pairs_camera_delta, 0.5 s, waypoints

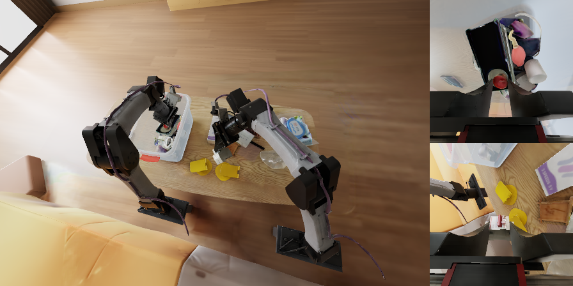R 18 17 616, -65 42 64, 59 -25 76, 44. L -249 -101 762, 8 19 98, 88 45 -16, 34. Camera 728, -11 -42 -90

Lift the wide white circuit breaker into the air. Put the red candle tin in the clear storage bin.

R: position x=-45 y=-66 z=-20 rotation rx=-16.9 ry=+5.4 rz=+32.9 grip=-44 | L: position x=-4 y=+0 z=+4 rotation rx=-0.3 ry=-1.4 rz=-0.8 grip=-34
